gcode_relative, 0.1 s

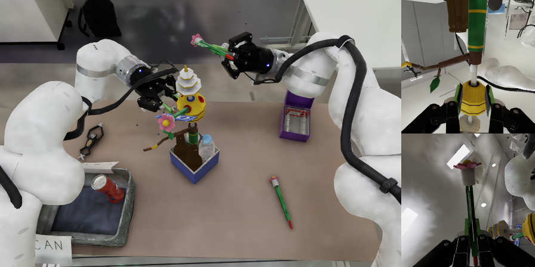R 608 -66 412, -15 88 44, -53 30 -79, 9. L 522 52 283, -71 -70 1, 70 -71 1, 39. Camera 28 -5 952, 51 -2 -86, -2 -100 0

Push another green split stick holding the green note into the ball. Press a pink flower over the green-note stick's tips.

T1 G91 G1 X4.8 Y4.6 Z3.8 A0.2 B-3.3 C-0.5 S0.0
T2 G91 G1 X0.0 Y0.0 Z0.0 A0.0 B0.0 C0.0 S37.9
